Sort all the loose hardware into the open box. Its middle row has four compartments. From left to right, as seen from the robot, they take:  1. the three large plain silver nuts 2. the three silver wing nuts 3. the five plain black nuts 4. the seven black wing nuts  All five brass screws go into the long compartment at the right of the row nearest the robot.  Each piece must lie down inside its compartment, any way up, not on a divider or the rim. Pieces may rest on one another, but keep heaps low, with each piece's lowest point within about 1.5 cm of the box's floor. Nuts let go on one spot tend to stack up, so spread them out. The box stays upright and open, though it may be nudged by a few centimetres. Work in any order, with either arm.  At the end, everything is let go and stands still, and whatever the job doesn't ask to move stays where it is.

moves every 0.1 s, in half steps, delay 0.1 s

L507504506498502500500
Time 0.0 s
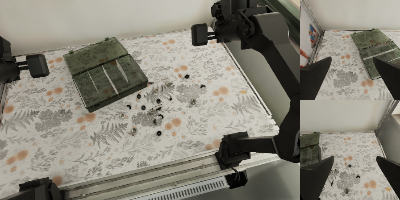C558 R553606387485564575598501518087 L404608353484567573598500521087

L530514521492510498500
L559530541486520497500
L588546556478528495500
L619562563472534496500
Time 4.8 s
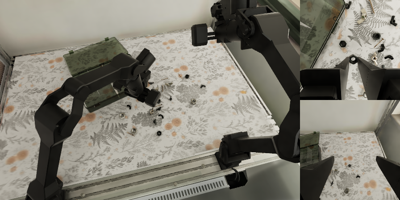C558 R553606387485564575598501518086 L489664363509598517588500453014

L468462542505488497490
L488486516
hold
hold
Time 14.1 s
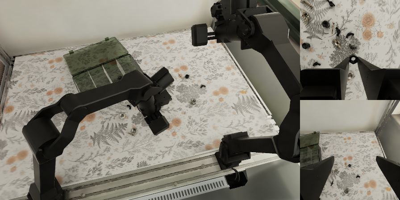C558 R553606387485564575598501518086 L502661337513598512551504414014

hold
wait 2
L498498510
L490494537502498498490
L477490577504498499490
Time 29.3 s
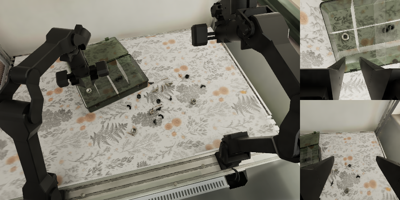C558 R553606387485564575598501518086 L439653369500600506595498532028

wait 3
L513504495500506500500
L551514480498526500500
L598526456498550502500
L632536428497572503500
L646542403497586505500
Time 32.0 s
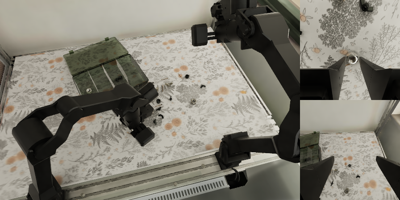C558 R553606387485564575598501518086 L485675328500600500564500423028

L500508500
L500506500
L498504500
L500502502502500500472
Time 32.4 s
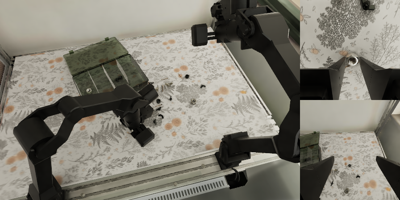C558 R553606387485564575598501518086 L485676328500600500564500423028

L500502500500500500472
L500500500500500500481
L500500502500500500482
L498502500500500502482
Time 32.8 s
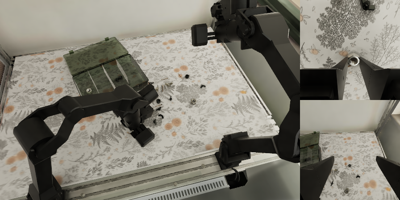C558 R553606387485564575598501518086 L485676328500600500564500423019

hold
L500478498
L500454500
L470440524500490500490
L443438547502478498490
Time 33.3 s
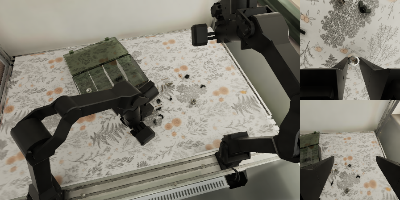C558 R553606387485564575598501518086 L484669329499600499565500424019

L430436560502470498490
L430436557500472500490
L458462534500484502490
L485486511
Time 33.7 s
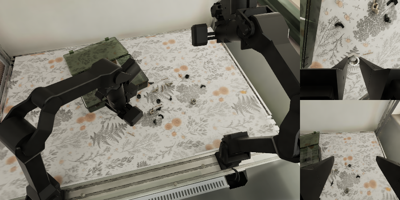C558 R553606387485564575598501518086 L472659339500600500577500436019

hold
hold
hold
L494500509500492500490
L480498535500474498490
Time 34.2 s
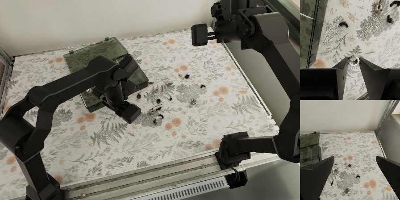C558 R553606387485564575598501518086 L471658340499600500578501437018

L453498566498448498490
L428498589498426498490
L407500599500414498490
L393502598500408500490
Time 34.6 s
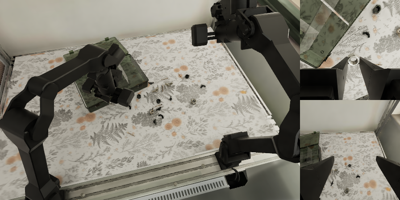C558 R553606387485564575598501518086 L461658353500600500596500472018

L382504589498410498490
L386504574500420498490
L405504553500436498490
L440504530500460500490
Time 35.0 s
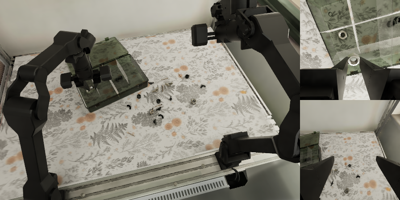C558 R553606387485564575598501518086 L438659370500600500595500530018

L477502511500484500490
L495502503
hold
hold
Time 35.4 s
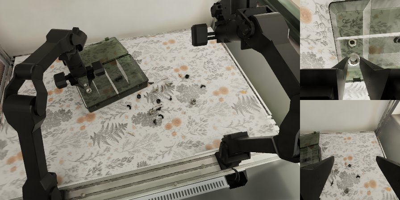C558 R553606387485564575598501518086 L433660372500600499591500542018

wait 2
L500510500
L500520500
L500528500
L500528500
L500530500
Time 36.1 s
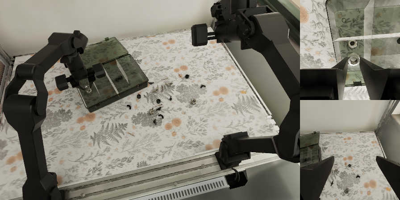C558 R553606387485564575598501518086 L433664372500600500591500542018

L500530500
L500526500
L500526500
L500518500
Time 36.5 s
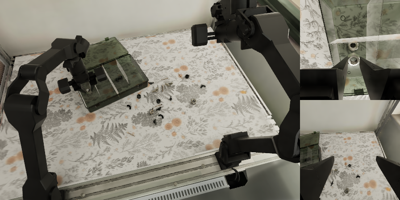C558 R553606387485564575598501518086 L433669372500600500591500542018

L498510500
L500502500500500500514
L500502498500500500511
L500502498500500500510
